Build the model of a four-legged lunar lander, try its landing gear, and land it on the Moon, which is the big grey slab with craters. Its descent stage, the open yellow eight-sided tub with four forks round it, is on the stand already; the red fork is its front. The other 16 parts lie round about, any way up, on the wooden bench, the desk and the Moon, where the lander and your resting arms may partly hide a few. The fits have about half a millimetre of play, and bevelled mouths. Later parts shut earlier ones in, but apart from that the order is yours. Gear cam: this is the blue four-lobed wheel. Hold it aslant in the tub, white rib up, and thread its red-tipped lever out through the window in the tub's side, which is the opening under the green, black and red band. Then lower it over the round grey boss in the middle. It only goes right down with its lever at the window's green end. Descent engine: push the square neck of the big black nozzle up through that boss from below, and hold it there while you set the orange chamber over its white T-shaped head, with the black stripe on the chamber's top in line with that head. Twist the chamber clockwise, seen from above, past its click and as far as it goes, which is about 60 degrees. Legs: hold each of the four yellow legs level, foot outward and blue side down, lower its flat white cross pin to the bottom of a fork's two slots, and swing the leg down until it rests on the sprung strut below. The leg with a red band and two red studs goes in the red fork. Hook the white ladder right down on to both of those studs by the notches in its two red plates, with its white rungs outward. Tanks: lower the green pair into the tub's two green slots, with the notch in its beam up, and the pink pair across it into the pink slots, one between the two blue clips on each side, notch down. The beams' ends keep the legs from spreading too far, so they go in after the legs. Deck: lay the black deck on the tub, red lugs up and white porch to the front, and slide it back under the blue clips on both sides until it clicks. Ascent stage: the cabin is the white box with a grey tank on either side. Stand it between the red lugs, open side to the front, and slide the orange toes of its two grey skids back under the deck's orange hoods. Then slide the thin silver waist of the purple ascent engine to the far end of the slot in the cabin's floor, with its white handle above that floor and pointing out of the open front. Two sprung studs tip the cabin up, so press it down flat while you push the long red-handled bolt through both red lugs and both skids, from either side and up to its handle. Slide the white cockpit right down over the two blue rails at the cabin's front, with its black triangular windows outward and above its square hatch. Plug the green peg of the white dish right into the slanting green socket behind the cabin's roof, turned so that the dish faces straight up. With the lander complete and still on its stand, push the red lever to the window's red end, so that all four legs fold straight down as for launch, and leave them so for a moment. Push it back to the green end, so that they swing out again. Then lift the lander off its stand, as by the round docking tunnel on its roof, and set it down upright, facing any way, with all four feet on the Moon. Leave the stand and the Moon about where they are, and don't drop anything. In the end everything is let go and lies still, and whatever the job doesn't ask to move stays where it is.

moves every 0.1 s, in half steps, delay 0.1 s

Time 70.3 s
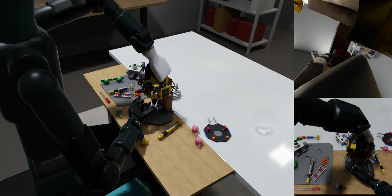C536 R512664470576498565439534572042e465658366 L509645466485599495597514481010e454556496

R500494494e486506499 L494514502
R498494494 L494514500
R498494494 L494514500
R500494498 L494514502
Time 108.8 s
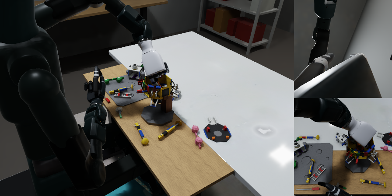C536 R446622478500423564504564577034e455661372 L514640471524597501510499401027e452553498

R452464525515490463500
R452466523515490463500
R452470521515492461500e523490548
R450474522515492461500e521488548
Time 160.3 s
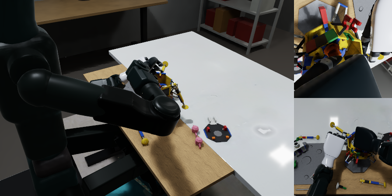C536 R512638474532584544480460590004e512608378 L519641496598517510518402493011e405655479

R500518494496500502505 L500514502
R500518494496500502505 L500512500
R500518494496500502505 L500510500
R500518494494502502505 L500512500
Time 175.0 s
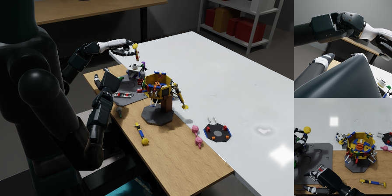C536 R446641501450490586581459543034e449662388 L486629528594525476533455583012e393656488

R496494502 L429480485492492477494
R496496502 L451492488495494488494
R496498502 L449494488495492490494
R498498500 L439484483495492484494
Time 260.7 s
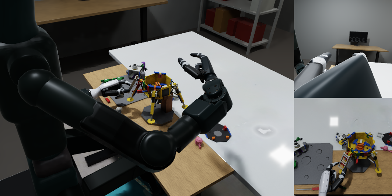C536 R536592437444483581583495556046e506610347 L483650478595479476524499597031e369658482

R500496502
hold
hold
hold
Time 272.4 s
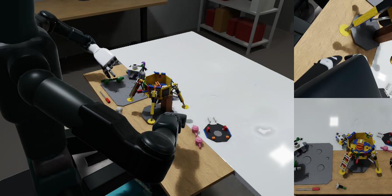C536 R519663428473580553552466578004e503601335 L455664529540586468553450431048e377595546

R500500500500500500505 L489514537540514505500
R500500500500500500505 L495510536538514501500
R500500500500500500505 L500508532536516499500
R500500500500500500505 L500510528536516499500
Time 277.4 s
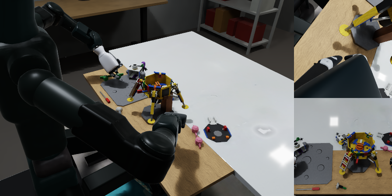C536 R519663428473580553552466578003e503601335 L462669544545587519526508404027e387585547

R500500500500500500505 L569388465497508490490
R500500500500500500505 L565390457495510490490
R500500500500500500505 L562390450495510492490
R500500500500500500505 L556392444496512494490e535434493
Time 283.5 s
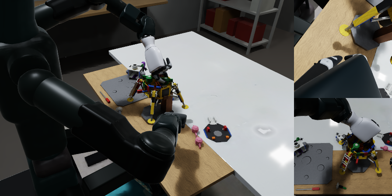C536 R519663428473580553552466578003e503601335 L522633468548587493475506403027e452555500

R500500500500500500505 L500508504
R500500500500500500505 L502508506
R500500500500500500505 L500508506
R500500500500500500505 L500510504
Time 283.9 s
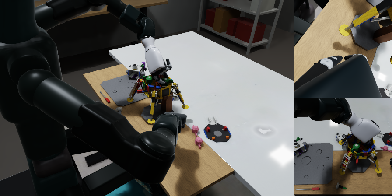C536 R519663428473580553552466578003e503601335 L523634468548587493475506403027e452556500

R500500500500500500505 L500512502
R500500500500500500505 L500516500
R500500500500500500505 L500518500
R500500500500500500505 L500516500
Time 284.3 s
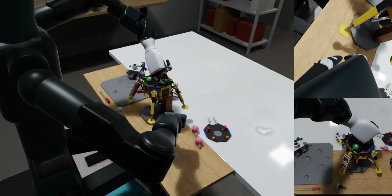C536 R519663428473580553552466578003e503601335 L523635468548587493475506403027e452557500

R500500500500500500505 L496518500
R500500500500500500505 L494520500
R500500500500500500505 L496514502
R500500500500500500505 L498508500
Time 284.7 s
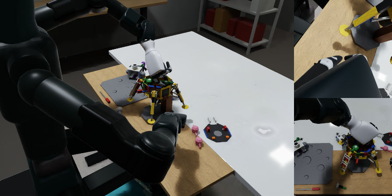C536 R519663428473580553552466578003e503601335 L523638468549587494475507403027e452558500

R500500500500500500505 L498506500
R500500500500500500505 L498506500
R500500500500500500505 L498506500
R500500500500500500505 L498506500
R500500500500500500505 L498504500
R500500500500500500505
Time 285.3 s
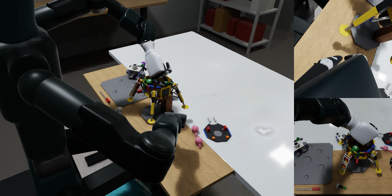C536 R519663428473580553552466578003e504601335 L523638468549587494475507403027e452559500

R500500500500500500505
R527506510490504497540 L500502500500500500524
R555514518478508496540 L500500500500500500524
R554504528484508495535 L500500500500500500518
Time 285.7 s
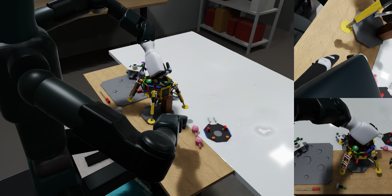C536 R521666427474584548554471579023e504601337 L522638468549587494475507403031e452559500

R557498538488508495522 L502498500500500500506
R562506535482508499511 L502496502
R560506534484508499505 L502496500
R559500544486506497500 L496486502
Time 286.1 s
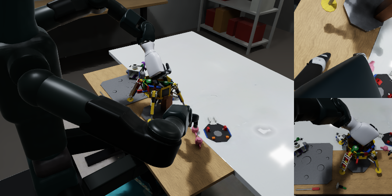C536 R534668430479590538559481579049e509601347 L522639468548587494475507403038e452559500

R561506543484508499500 L490476503
R555504542486508499500 L488472501
R547502542488506501500 L492470505
R538502535488504501500 L494474506
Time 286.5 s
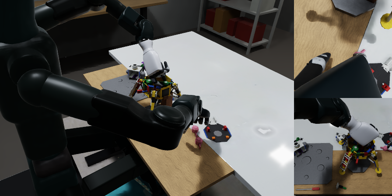C536 R546671434481594528564490576049e513601360 L520636467548587493474507404038e451556501

R534500531490504501500 L496478506
R524500530494504502500 L496482506
R520500526494502500500 L498484504
R513502519494500502500 L498486504
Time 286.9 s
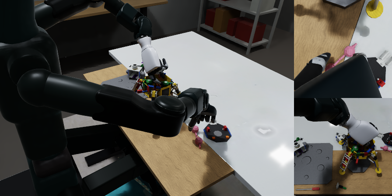C536 R553672438482596522567496574049e514601370 L519633468548587493473507404038e450553502

R509504517 L500490502
R505508514498502500500 L502494502
R503512512 L502494502
R503514510496502502500 L502494502
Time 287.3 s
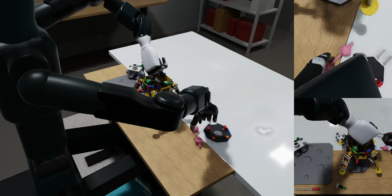C536 R555673439482596519567498574049e514601375 L518632468548587493473507404038e450552502

R505512510 L502494502
R501504510
R497500510
R498498506
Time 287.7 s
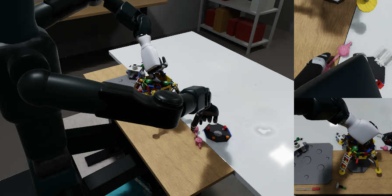C536 R556675440481597518568500573049e514602379 L518632468548587493474507404038e449552502

R498500504
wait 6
R500504502
R498510502
R496516504
R496518504
R496518502
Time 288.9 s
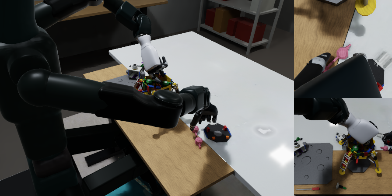C536 R555676442481597518568500573049e514603379 L518632468548587493474507404038e449552502

R496516500
R498516500
R500518500
R498520500
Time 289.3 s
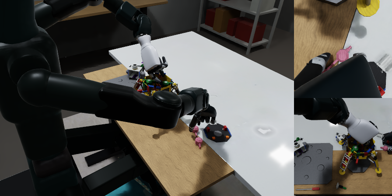C536 R554678442481597518568500574049e513604380 L518632468548587493474507404038e449552502

R496516500
R498510498
R500506498
R502504496
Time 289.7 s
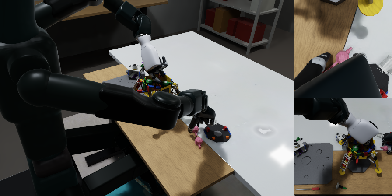C536 R554680443481597518568500573049e513605381 L518632468548587493474507404038e449552502

R502504496
R502504496
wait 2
R500500500500500500460
R500500500500500500460
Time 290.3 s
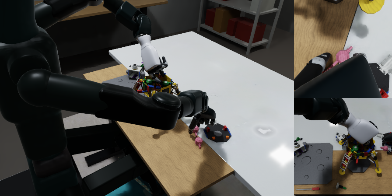C536 R554681442481597518568500573042e513606381 L518632468548587493474507404038e449552502

R500500500500500500471
R500500500500500500480
R500500500500500500480
R500500500500500500480
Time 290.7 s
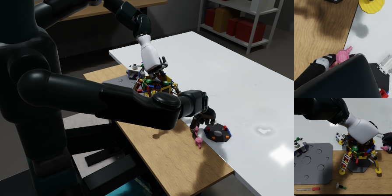C536 R554681442481597518568500573027e513606381 L518632468548587493474507404038e449552503

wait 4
R500474500 L493484491486496503482
R500448500 L483468483469494508482
R503428508506504500490 L481462487467496508493
R513414515512508501490 L482468495471498506500
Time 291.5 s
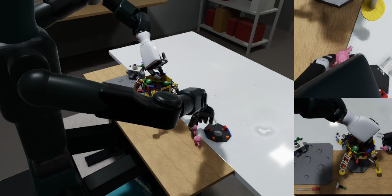C536 R552677443480596517568501574027e514604380 L517627466547587484477494403027e447551505

R511418515512508503490 L484470495473498506500
R507404521516510507490 L482460497467496506500
R502386530519512509490 L478450496462496505500
R495376536521510510490 L476444504460498503500
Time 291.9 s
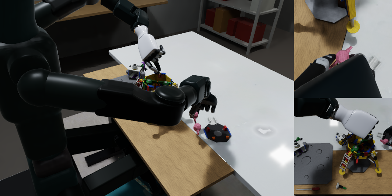C536 R552661447476593528572498569027e515597376 L514619464544583466479472406027e444553512

R489376535523508512490 L471442510460498503500e462530559
R478380532523506514490 L469442518458498501500e455536563
R472382528521504514490 L466440524456498497500
R464386527521500516490 L464446531458498495500
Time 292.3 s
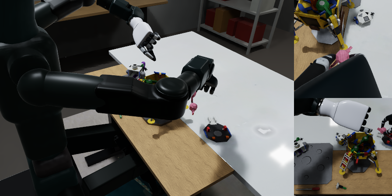C536 R548639455469584543576495565027e516589374 L509606465544570444480447418027e436558522

R458386527521500516490 L459444535458498495500
R458406521517498513490 L461458539462496493500
R461422515513496513490 L465476540469494492500
R463434513511498513490 L465482536473494492500
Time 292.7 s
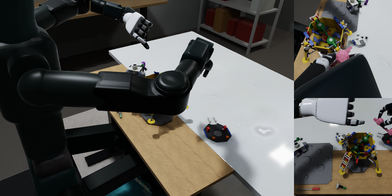C536 R540620461459574554576495565027e517584372 L502595471548552429478429433027e425570534

R475454508508498507490e500496496 L474492524482496495500
R469456510509496509490e500498498 L470500522484496493500
R459452513511496515490 L462502523483496489500
R451448514511494517490 L456504531479492488500
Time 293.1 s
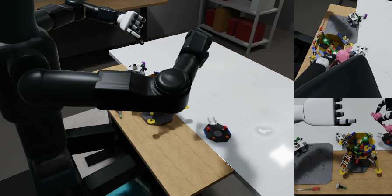C536 R532608464452565559575496566027e517582372 L495592476554537424475422443027e415580539

R467462508505496510490 L468508524484494495500
R465462507505494510490 L471518516488492493500
R451452512509492515490 L469516514487486487500
R443446518511490517490 L463526515487484487500
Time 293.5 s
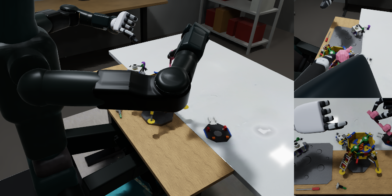C536 R526602466445558560574499568027e517581372 L490592480560526424472418450027e407588542

R459464511507492511490 L471526512490490495500
R459468513507492513490 L475524508492488495500e456552501
R445462518509492519490e500486506 L475520506491482489500e450562496
R434458523510490521490e499486508 L469526506487480489500
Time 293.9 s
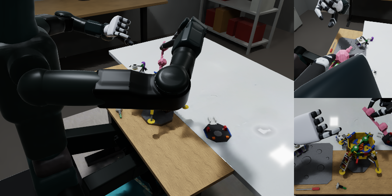C536 R518594469437548561570503571027e517581373 L485595482569517429471417452027e399596543

R459470515507492511490 L478526504490486495500
R461474517507492513490 L478520502490486495500
R444470526510490523490 L478514504491478491500
R440474528510490523490 L474518502488480493500e445572478
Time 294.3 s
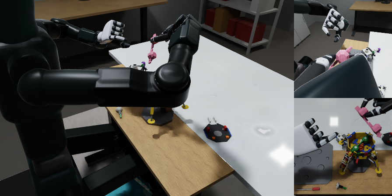C536 R508588472429537560566506575027e517580375 L482597483578507438471416454027e390605542

R439488534508490525490e500506524 L470518504486478493500e438584469
R437492541508492531490e498510530 L469512510480472493500
R451492533507492521490 L472514504484480495500
R451498537506494523490 L471508506486480495500e451562462
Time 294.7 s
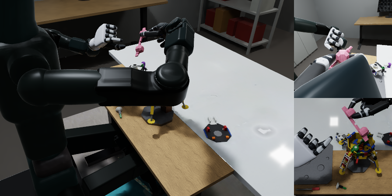C536 R498585479421519558561513578027e517583380 L477599485588498452474414456027e380616538

R453504543506496529490 L473500510484478493500e449570454
R455514539504496526490e496524532 L471500510482480495500
R463518533502496522490e496514524 L484506505488486497500
R474512526503498514490 L494502502494492498500e484542467
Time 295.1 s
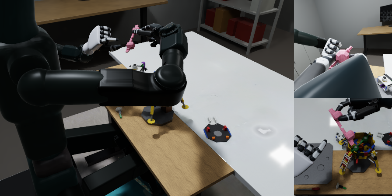C536 R491586486418504557557519580027e516587385 L472599487593491465476412460027e373626532

R480506523505500512490 L500500500496494498500e491544463
R483506517503500512490 L498498500494496498500
R485506513501498512490e499498510 L498500498
R487504513501498510490e499490508 L500500498498498500500e496532472
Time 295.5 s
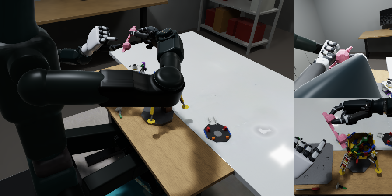C536 R488589490418496558556523580027e515590388 L472599487594489468476411461027e371632527

R491500513502500504490 L500500498498496500500e497538464
R491492511504500506490 L500498500496496498500
R487498511503500508490 L500500498498498498500
R491498507 Le500526474
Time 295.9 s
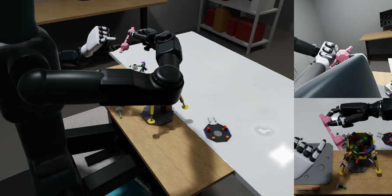C536 R486590493419493558555525580027e515590390 L472599487595488470477410462027e370636523

R494498502e500494502 Le500524474
R496494500e502490500
R500494500
R498488500
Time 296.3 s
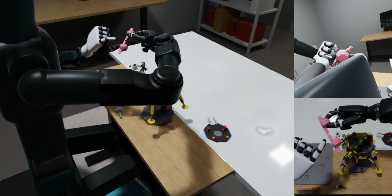C536 R485592494419491558554526580027e515591391 L472598487595487470476410462027e371638521

R500490500
R500494498
R500496498
hold
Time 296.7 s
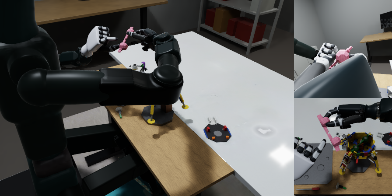C536 R485590494419490558554526580027e515590391 L472598487595487470476411462027e371639520

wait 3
L506500500
L512500499
L514496497
L518496497e519518481
L518498497e522520478
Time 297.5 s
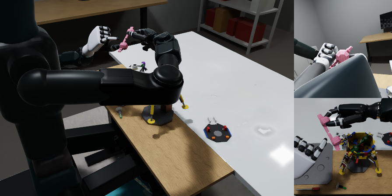C536 R485590494419490558554525580027e515590391 L474598486594488470476411462027e372639520

L514496501
L514498501
L514496497
L516496497
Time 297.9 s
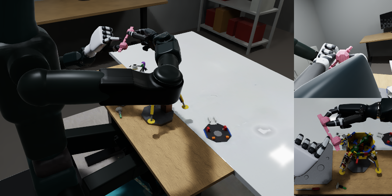C536 R485590494419490558554525580027e515590391 L476598486595487470476411462027e375642517

L514496495
L510500497
L504500498
hold
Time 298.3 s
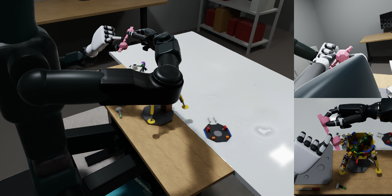C536 R485590494419490558554525580027e515590391 L478597486595487470476411462027e378642517

Le504506494
L502500500500502500476
L502498502500502500476e502496506
hold
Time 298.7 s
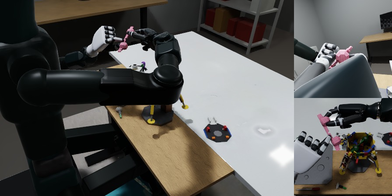C536 R485590494419490558554525580027e515590391 L479598485595488470476411462004e378643516

hold
hold
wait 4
R500500500500500500529
R500500500500500500529
